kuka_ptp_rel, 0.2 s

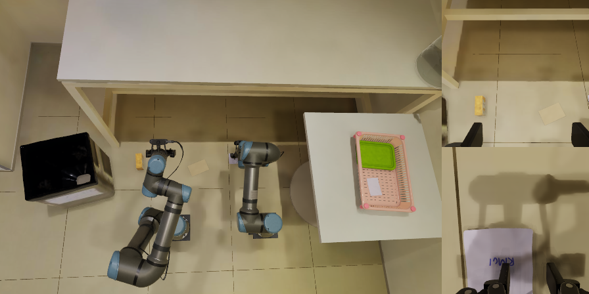R joints 86 -20 102 -171 -89 -4, 557 -176 21, 0 1 -100, 1 -100 -1, 40. L joints 72 -127 111 -102 -80 -16, 376 351 797, 51 1 -86, 1 -100 -1, 88. Camera -122 195 2373, 31 -10 -95, -3 -100 9

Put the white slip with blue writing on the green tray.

R: PTP_REL {A1 -0.02, A2 0.24, A3 -0.17, A4 -0.04, A5 0.00, A6 -0.54}
R: GRIP(39.5)
